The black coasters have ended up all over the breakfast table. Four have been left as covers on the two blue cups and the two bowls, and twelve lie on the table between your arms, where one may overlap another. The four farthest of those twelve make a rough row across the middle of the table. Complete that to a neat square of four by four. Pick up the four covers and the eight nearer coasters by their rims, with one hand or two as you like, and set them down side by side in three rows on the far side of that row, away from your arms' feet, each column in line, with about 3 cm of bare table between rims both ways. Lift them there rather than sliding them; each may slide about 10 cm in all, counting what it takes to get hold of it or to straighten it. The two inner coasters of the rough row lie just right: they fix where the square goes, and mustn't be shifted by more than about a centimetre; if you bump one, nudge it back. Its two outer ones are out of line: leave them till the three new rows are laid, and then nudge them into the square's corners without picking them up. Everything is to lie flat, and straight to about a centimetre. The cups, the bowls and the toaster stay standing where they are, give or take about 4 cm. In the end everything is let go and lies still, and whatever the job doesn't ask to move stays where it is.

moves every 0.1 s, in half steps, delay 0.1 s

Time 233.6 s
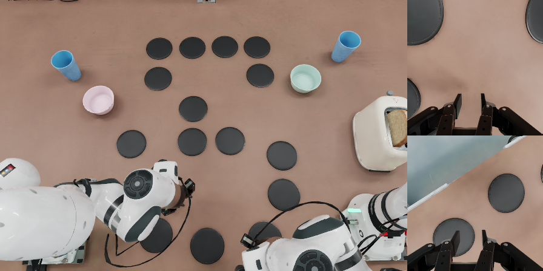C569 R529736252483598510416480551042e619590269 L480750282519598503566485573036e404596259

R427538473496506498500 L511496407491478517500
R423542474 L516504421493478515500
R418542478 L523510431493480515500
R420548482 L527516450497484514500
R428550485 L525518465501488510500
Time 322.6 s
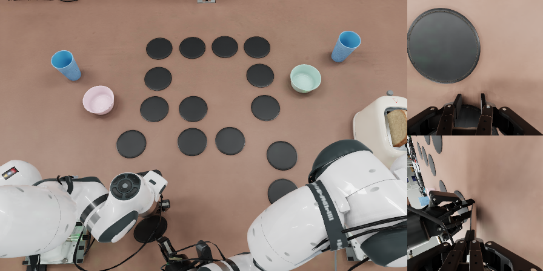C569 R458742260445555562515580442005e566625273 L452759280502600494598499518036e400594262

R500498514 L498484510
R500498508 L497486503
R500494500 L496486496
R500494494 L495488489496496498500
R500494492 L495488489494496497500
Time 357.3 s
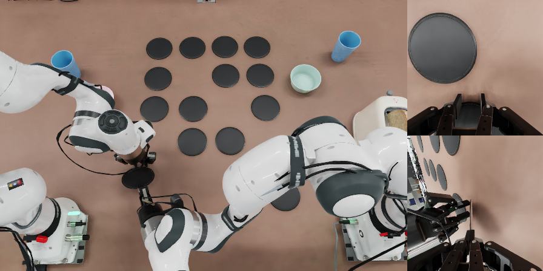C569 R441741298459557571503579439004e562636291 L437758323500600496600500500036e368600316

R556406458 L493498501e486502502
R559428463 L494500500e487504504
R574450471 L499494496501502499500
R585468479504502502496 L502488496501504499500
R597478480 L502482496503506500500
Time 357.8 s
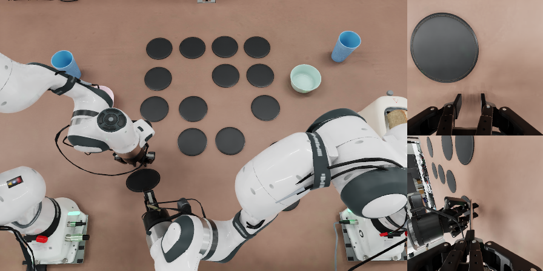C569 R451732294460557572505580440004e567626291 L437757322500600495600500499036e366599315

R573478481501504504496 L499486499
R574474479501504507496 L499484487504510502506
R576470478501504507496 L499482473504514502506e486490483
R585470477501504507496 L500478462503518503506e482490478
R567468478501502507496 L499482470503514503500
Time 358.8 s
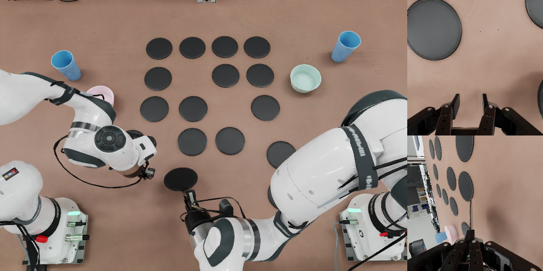C569 R482733297466557575505581441004e580611291 L438750307498600498597502476042e363597309

R566468531500500508496e564444483 L509494411506536503500
R560468540500500508496 L519494413506536500500
R557466545503500509496 L530494416506536500500
R553468549503500509496 L535494420508536500500
R530468529501498510496 L530496444507526502500
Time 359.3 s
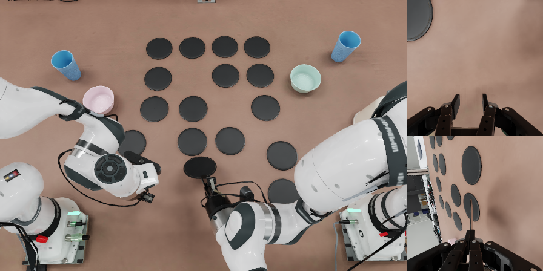C569 R499733310470557576504581441004e589603291 L441749289496600500588503452042e367596309

R525470529501496510496 L541494453507526502500
R523470533503494511496 L556492460507524502500
R529470542503494511496 L572490459508528500500
R515470530504492513496 L562494472508524500500
R515468533504490513496 L568496476510526502500e578500484
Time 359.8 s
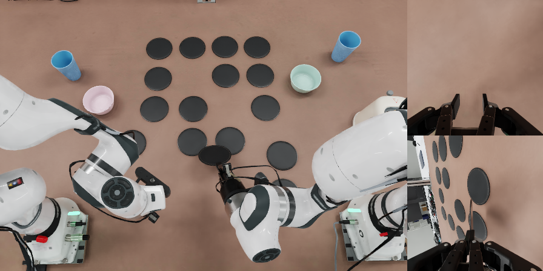C569 R509734319473558577504580440004e596599291 L448747279497600502579504439042e375596309

R516468534504490513496 L577498482511528503500e583500477
R523468544505490511496 L590496481511532503500
R511468531505490511496 L577496488510524502500
R509468536505490511496 L582494485511526500500
R508468540505490511496 L585492482511528500500
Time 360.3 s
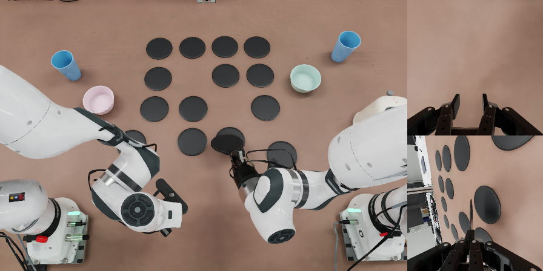C569 R519734329473558577503581441004e602596290 L459747273495600504567506426042e387598309

R513470551504492510496 L594490477511532500500
R507470562504492510496 L604488470511534500500
R497470569504492510496 L608488466510536502500
R485470572505490511496 L606488463507536502500
R468472574504490510496 L605492474506536503500
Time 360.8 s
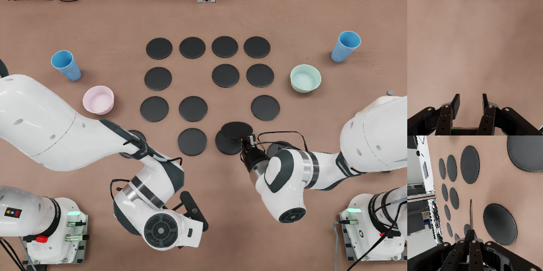C569 R527734344475558578503581441004e606594292 L474744268496599511549511414042e399601307

R457472577505492509496 L602494486504534502500
R444472581505492509496 L603496498504534502500
R435474556505490509496 L581500503504526499500
R429482559504488507496 L582502516504526499500
R428490566504488504496 L586502529507528499500
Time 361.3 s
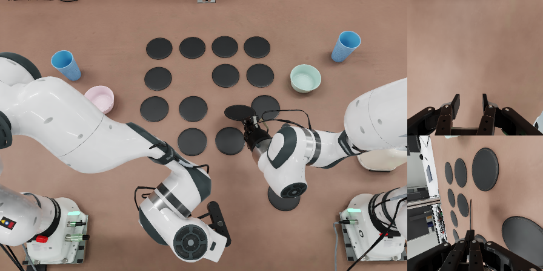C569 R529731358476556579500581442004e608595296 L488743266496599511531512406042e408606309

R423496582503488503496 L597500541509534497500
R428502566501488501496 L581500533509526497500
R428514563501490501496 L585500535509526497500
R428520560503490503496 L590500539509530497500
R425522560504488502496 L595498545509532497500
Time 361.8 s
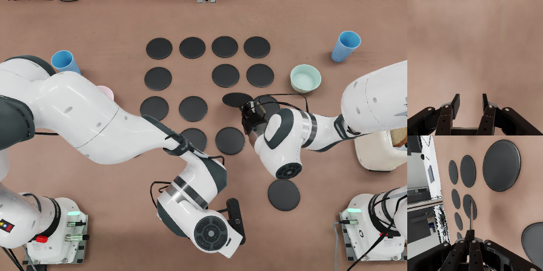C569 R527731371476556579499581442004e607597301 L499742273497599513513514402042e413612313

R428520549504488502496 L581500536509526497500
R431524538504488502496 L574500532509522497500
R433524525503488503496 L567502527509520497500
R434524518503488503496 L563500526510518496500
R436520517504488504496 L559500524510516496500
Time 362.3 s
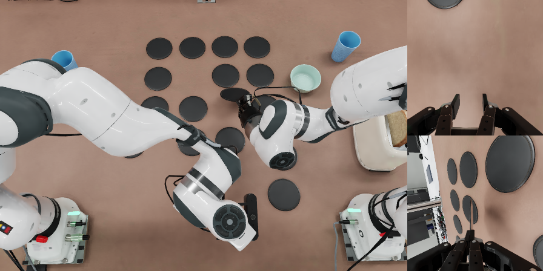C569 R526736377477557579500581441004e604600307 L509742278498599514499514401042e416616316

R437516515506488503496 L553500521510514496500
R439512517507488504496 L549500520510512496500
R440510513507488504496 L546500517510510496500
R442510511507490504496 L543498517510510496500
R442510508506490506496 L543498517510510496500
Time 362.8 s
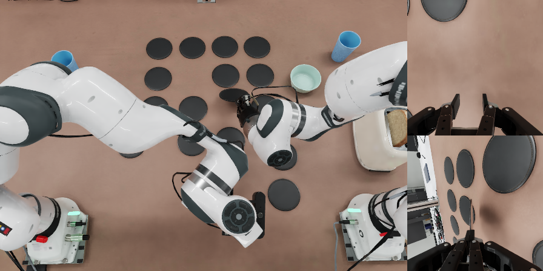C569 R525739378477558578501581441004e602602310 L514742281499599514492514401042e418619316

R440510507507490507496 L542498515510508496500
R440506507507490507496 L538500514511506495500
R442504508507490507496 L532500511511504495500
R440500507507490507496 L527500508509502495500
R440496507507490507496 L524500508509502495500e513508493
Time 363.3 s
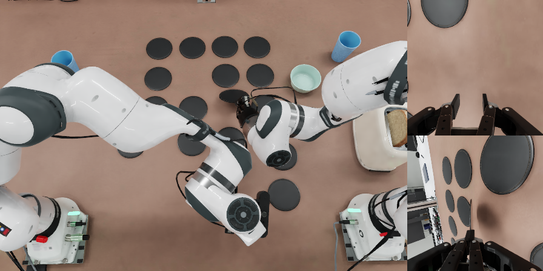C569 R525741379477558578502581441004e601603312 L516742282499599515489514402042e419620317

R442496506507490507496 L525498509509502495500
R442496506507490507496 L524498508509502495500
R448498503505492509496 L521498505507500496500
R460502499503496506496 L514500500506500497500
R476502495 L508502500
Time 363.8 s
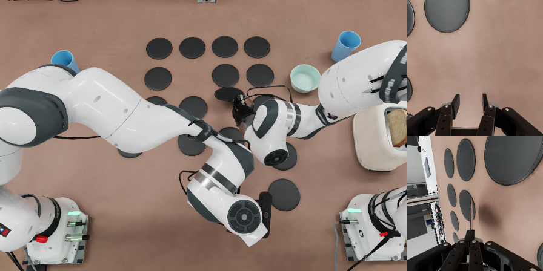C569 R519741380473555579502582443004e600605313 L519741283501598518487518402042e420620316

R490500496
R500496497
R506494500
R507494499
R507494499
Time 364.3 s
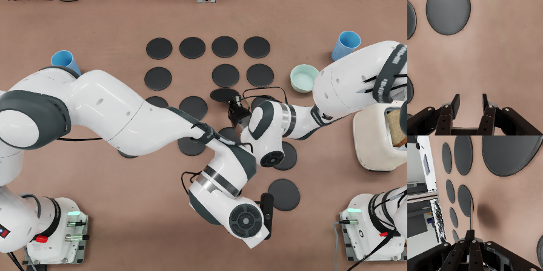C569 R517741379472555579501582443004e598606314 L519742283502598519488519403042e422620314

R507494499
R507494499
R507494499
R507494499
R507494499
R507494499 Le498480477
R507494499 Le500464453
R506494500 Le500448428
R506494500 L499490499e500434404
R504496502 L500478503e494426390
L500472506506502497500e490428385
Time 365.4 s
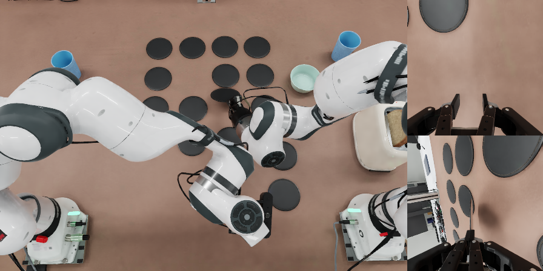C569 R517740379472555579501582443004e599606313 L520744282501599516489516402042e422616306

L494478506506502497500e490438388
L491492505e493454397
L489508503e498472405
L490522498e508486410
L496526496
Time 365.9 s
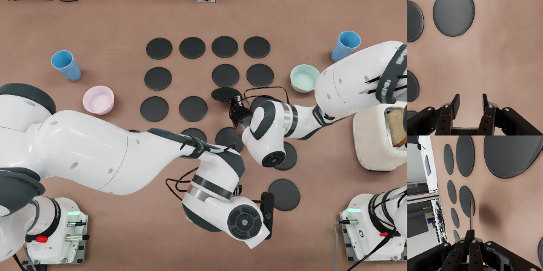C569 R518740380472555579501582443004e599605313 L519739284503598520489520403042e420606288

L502522493
L504512493
L507506496
L508506500
L508504500
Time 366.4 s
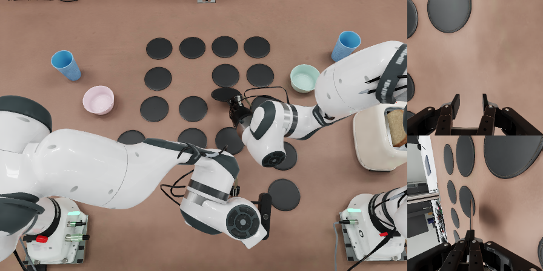C569 R518740380472555579501582443004e599605313 L518741283502598519488519403042e421605282

L509504497
L507502496
L507502496
L506500497
hold
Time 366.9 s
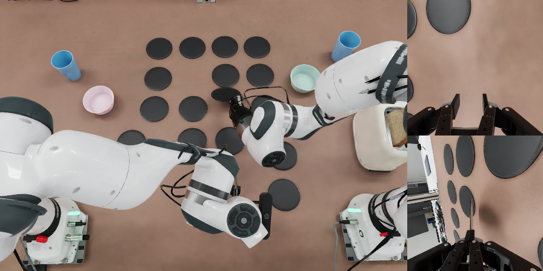C569 R518740380472555579501582443004e599605313 L519742283502598519488519402042e421606282

hold
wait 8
R496502493
R493502487
R493516487
R492528488
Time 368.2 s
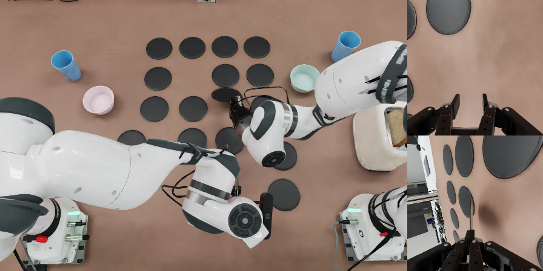C569 R518741379473555579501582443004e599606313 L519742283502598519488519402042e422606282

R492532488
R492534491
R489528497
R486520500
R486518500 L503496489
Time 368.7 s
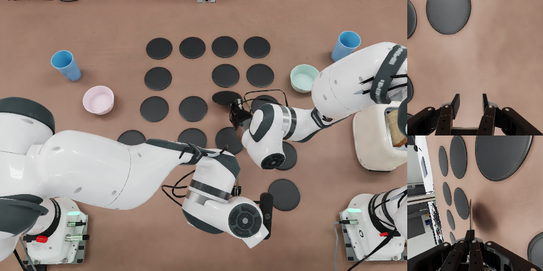C569 R519744378474556578501581442004e598607314 L519742283502598519488519402042e422606281

R486518500 L505496476
R486518500 L511492448
R486518500 L516490421
R486518500 L516490421
R486518500503498503518 L521492414
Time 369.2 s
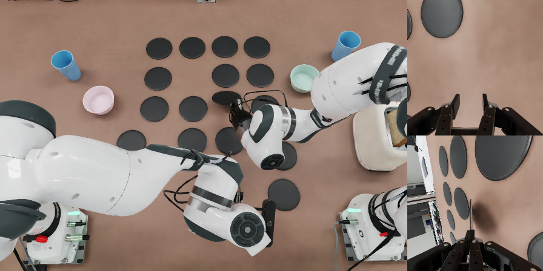C569 R518744378474556579501582443004e597608315 L521739273502598519486519403042e422606279

R487516498503498503518 L522496413
R490514498500498503518 L526498409
R493504501501498501508 L523502426
R494494497 L525502424
R497488491 L526500420
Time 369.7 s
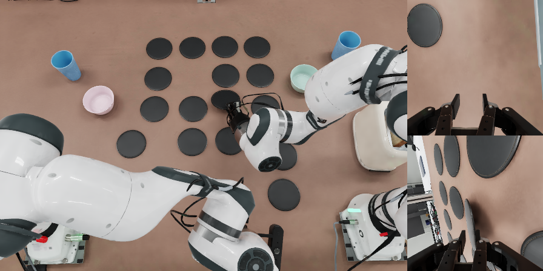C569 R517749377473556578501582442022e595610317 L523737260502598519486519403042e424607274

R500488483 L528498410500494500500
R500486483 L525500424
R503488480 L525500421
R506490478 L526500420
R509492475 L529500412
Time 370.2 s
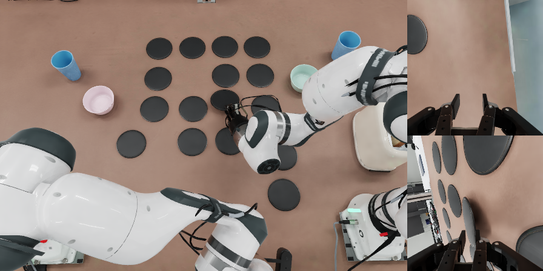C569 R516750375472556578501582442022e594611317 L527735245502598519486519403042e427610270

R510490476 L526502426
R513492473 L534502426
R513492471 L544502425
R515492469 L549502426497494500500
R516494468 L569504437497494500500
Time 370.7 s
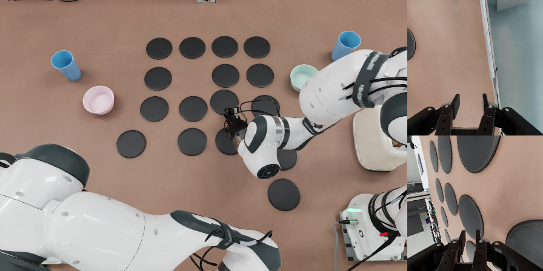C569 R515752372472555578501582442022e592611317 L531733232502598519486519403042e432616265

R516494468 L585508450499494499500
R518494469 L589510465500494500500
R516486468 L598516490
R518478466 L603522512
R518474466 L601524525
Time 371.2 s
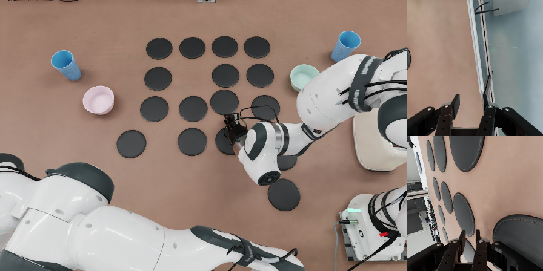C569 R515753367471555578501582442022e591612316 L544732226501598518488518402042e439626261

R521456467 L588528549
R525438465 L573530565
R526426467 L558530572
R534426478504502496514 L542528582
R544436488503498494514 L529528591
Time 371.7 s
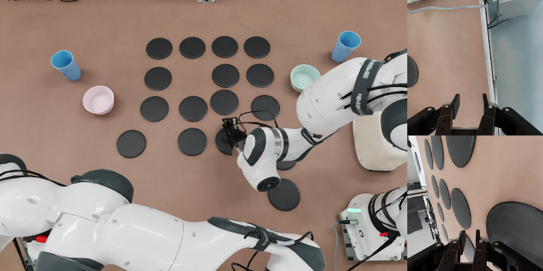C569 R513751362470555578499581442022e592610314 L555736236500598519489519402042e445637262

R551448496502496490514 L522528598
R550458497499496490500 L519524578
R561464509498492486500 L518528580
R570466516496486484500 L516532581
R580466520495482483500 L515536591
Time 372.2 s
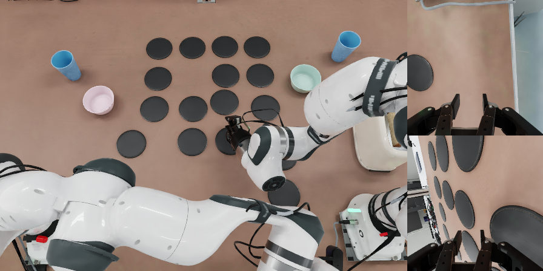C569 R517749362470558576503580440036e595607312 L558739251499598519489519402042e446638268

R575462517496484484500 L512532577
R580460518495480483500 L514532581
R584460516495476480500 L513532584
R593462519493474479500 L513532592
R586462518496478482500 L512530577
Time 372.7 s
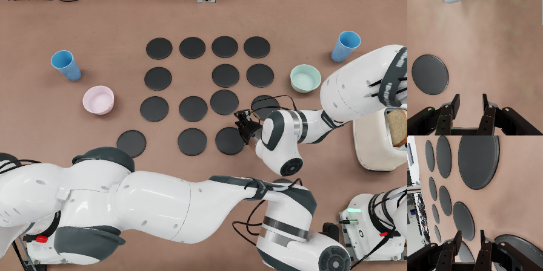C569 R528750367466565568517575436036e602604313 L559743266499598519489518402042e447638274

R592462518495476480500 L512534580
R596464514493472479500 L514540581
R597464515492472477500 L514542581
R609464507491470476500 L512548574
R612464496488466473500 L513550565
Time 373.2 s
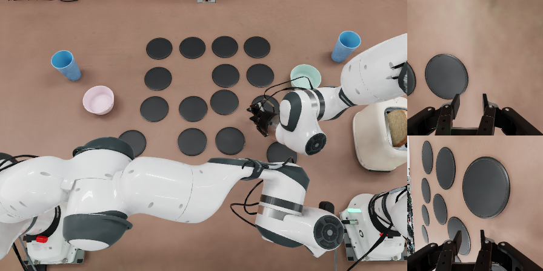C569 R542750372464574557535568435036e609601314 L559747280499598518489518402042e447640279

R591464488492472477500 L513542546
R586464471493472479500 L513536529
R582466453492468477500 L514530517503502494500
R575468445492470480500e569470471 L514524512503504494500
R584468437493468479500e581470472 L517518512503504494500
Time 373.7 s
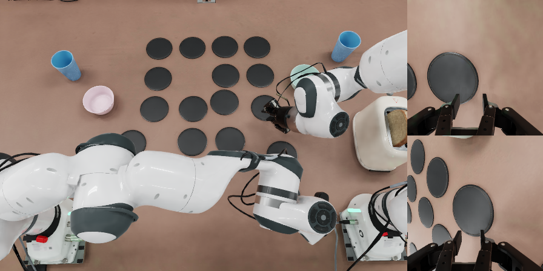C569 R554750367464583543553556436036e617599314 L559753284498598517489517402042e448642281

R598472435494466476500 L515514513503502494500
R599478436495468474500 L515512513503502494500
R598482429494466473500 L515512513503502494500
R593482420495462472500 L515512513503502494500
R584482426496464473500 L514510512503502494500
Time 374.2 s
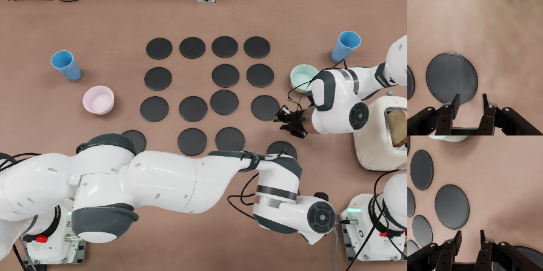C569 R566750357466590529568545442036e627598316 L560753285499598517489517402042e448643281

R577482418495462472500 L511508509
R570484408494458467500 L506504506
R557482421496464470500 L503500503
R537480420498464472500
R515474414496464473500e426474410
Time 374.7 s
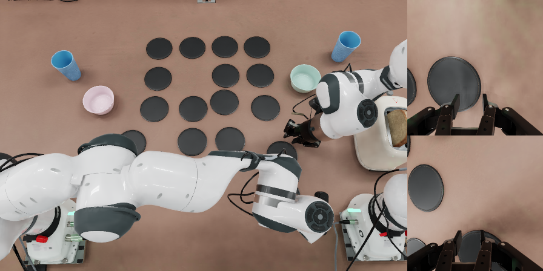C569 R574752343473595514583530453036e624597313 L561755286501598519489519402042e448644282

R508470418499466476500
R495466414496464476500e431480411
R482462409493464479500
R477460415493468481500
R475466419492470483500
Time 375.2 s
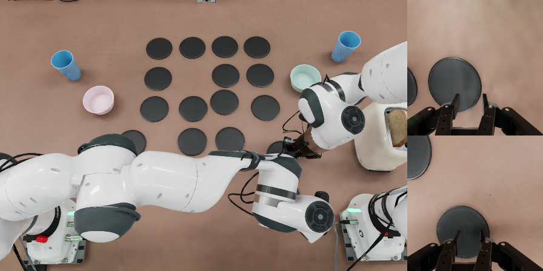C569 R573753327487599504594514469036e610597305 L561754286501598519489519402042e448644282

R479474426492474486500
R486482436492478488500
R496490449490482490500
R502498462490486490500
R505502470490488490500
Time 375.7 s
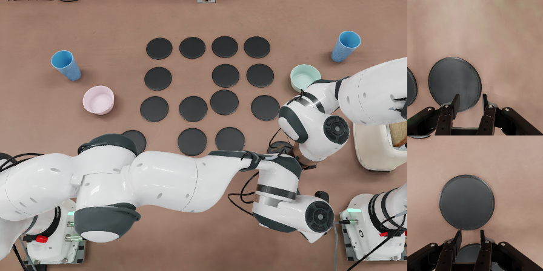C569 R569751316493600499598507482036e602598299 L561754286501598519489519402042e448644282

R506504475492490491500
R503502475493490493500e475508485
R502500473494488494500e476506481
R498500474493490496500
R494500473493494498500
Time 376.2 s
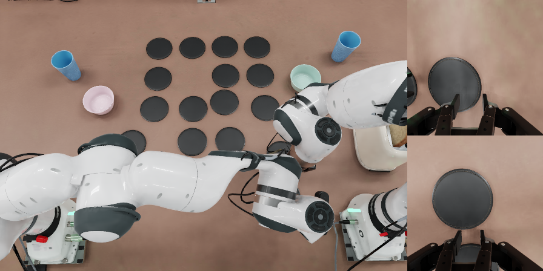C569 R570755315498600498599501487036e597600298 L561754286501598519489519402042e448644282

R492496477492498500500
R495492480493498501500
R493488481493500501500e502496490
R493486481494500503500e506494489
R493484481494500503500
